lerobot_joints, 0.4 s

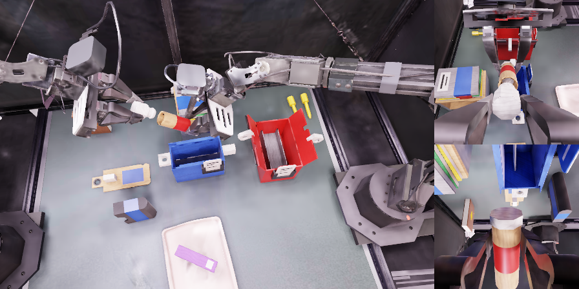R joints -31 3 16 38 37 -55, 193 -15 199, -1 72 -70, -100 0 1, 29. L joints 38 -12 20 -38 45 54, 194 76 278, 0 -76 -65, -100 0 0, 28. Camera -122 -38 732, 43 -6 -90, -14 -99 0
{"right_j1.pos": -31.5, "right_j2.pos": 2.7, "right_j3.pos": 16.3, "right_j4.pos": 38.4, "right_j5.pos": 36.6, "right_j6.pos": -55.5, "right_grip.pos": 54, "left_j1.pos": 38.4, "left_j2.pos": -11.5, "left_j3.pos": 19.6, "left_j4.pos": -38.0, "left_j5.pos": 44.6, "left_j6.pos": 53.6, "left_grip.pos": 52}

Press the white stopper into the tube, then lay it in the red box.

{"right_j1.pos": -31.5, "right_j2.pos": 2.7, "right_j3.pos": 16.3, "right_j4.pos": 38.4, "right_j5.pos": 36.6, "right_j6.pos": -55.5, "right_grip.pos": 33, "left_j1.pos": 37.7, "left_j2.pos": -10.6, "left_j3.pos": 20.0, "left_j4.pos": -38.4, "left_j5.pos": 43.2, "left_j6.pos": 54.0, "left_grip.pos": 30}
